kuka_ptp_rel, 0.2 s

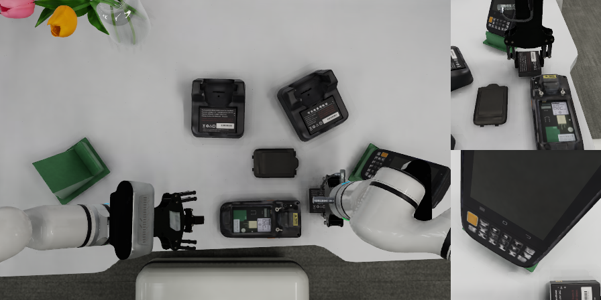R joints 47 93 -156 -71 -116 -57 -31, 283 -195 23, 0 0 -100, -100 3 0, 46. L joints -34 -90 146 71 65 39 -88, 259 42 98, -2 -70 -71, -100 3 0, 0. Camera 296 -4 878, 10 -1 -99, -3 -100 0

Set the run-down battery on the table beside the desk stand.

R: PTP_REL {A1 -0.06, A2 0.30, A3 -0.08, A4 0.38, A5 -0.10, A6 0.18, A7 -0.09}
R: GRIP(0.0)
